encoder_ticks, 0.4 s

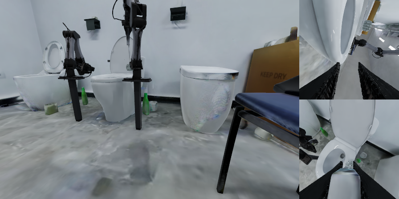R joints 37 72 107 -83 3 4, 219 -151 789, 56 35 -75, 53 -85 -1, 26. L joints 20 108 32 -72 60 49, 124 199 477, -13 -96 -26, 19 -28 94, 44. Camera -867 -641 527, 93 25 -28, 26 -97 0
2468,2873,3265,1106,2086,2094,26,2270,3280,2409,1232,2727,2600,44

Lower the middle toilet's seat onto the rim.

2591,2944,3329,1128,2163,2164,0,2270,3280,2408,1232,2727,2600,45
